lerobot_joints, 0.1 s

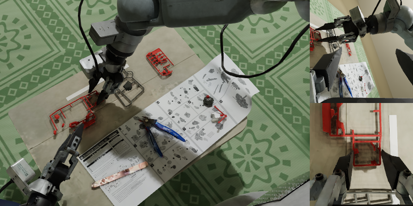R joints 15 75 -76 54 43 -16 -46, 557 61 17, -2 50 -87, 100 4 1, 38. L joints 11 -13 73 -108 -123 -17 37, 415 154 177, 66 -74 -13, -28 -39 88, 74. Camera 52 183 950, 39 -23 -89, -51 -86 0
{"right_j1.pos": 15.2, "right_j2.pos": 75.1, "right_j3.pos": -76.0, "right_j4.pos": 54.2, "right_j5.pos": 42.9, "right_j6.pos": -15.7, "right_j7.pos": -46.0, "right_grip.pos": 41, "left_j1.pos": 11.0, "left_j2.pos": -12.8, "left_j3.pos": 73.2, "left_j4.pos": -107.6, "left_j5.pos": -123.2, "left_j6.pos": -17.0, "left_j7.pos": 37.5, "left_grip.pos": 80}

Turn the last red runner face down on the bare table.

{"right_j1.pos": 15.2, "right_j2.pos": 75.3, "right_j3.pos": -76.0, "right_j4.pos": 54.0, "right_j5.pos": 42.9, "right_j6.pos": -15.7, "right_j7.pos": -46.0, "right_grip.pos": 60, "left_j1.pos": 10.9, "left_j2.pos": -12.9, "left_j3.pos": 73.1, "left_j4.pos": -107.8, "left_j5.pos": -123.2, "left_j6.pos": -17.0, "left_j7.pos": 37.5, "left_grip.pos": 79}
